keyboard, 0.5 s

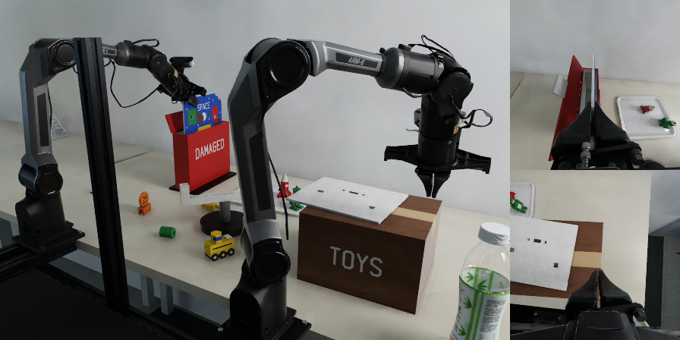R 318 273 723, 19 91 37, 89 0 -45, 4. L -188 216 1316, 39 63 68, 87 -1 -49, 5. Camera 491, 0 31 95, 100 0 0

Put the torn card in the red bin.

R> x1 L> f15 x5
